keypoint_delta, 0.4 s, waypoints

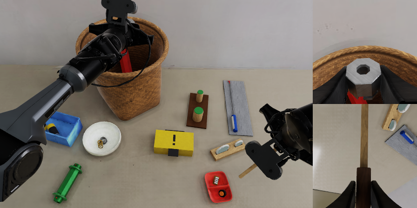R 290 515 303, 27 89 37, -57 -17 80, 15. L -78 432 623, 14 33 93, 98 10 -19, 33. Camera 723, 0 78 63, 100 0 0

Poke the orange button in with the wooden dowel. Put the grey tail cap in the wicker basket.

R500500500491498512509503488 L485544532460543485524554471
